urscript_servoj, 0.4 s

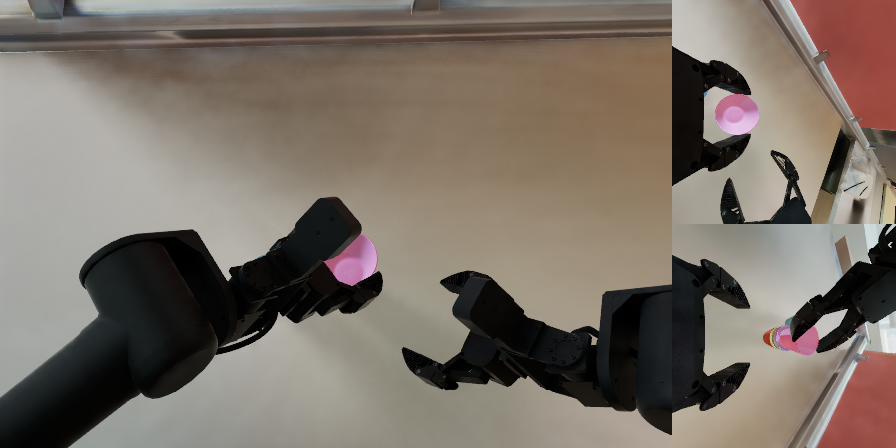R joints -51 -65 101 -128 -56 22 -20, 276 -82 156, 35 54 -77, 84 -54 0, 98. L joints -15 38 -43 -128 41 65 7, 355 11 198, 38 -52 -76, -80 -60 1, 75. Camera 161 40 971, 29 -1 -96, -3 -100 0
servoj([-0.8840, -1.1306, 1.7694, -2.2350, -0.9737, 0.3900, -0.3406]) # right
rq_move(18) # right
servoj([-0.2696, 0.6631, -0.7532, -2.2383, 0.7232, 1.1300, 0.1231]) # left
rq_move(74) # left

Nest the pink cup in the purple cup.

servoj([-0.8820, -1.1369, 1.7710, -2.2378, -0.9721, 0.3874, -0.3406]) # right
rq_move(17) # right
servoj([-0.2659, 0.6705, -0.8745, -2.0799, 0.5950, 0.9391, 0.0539]) # left
rq_move(173) # left
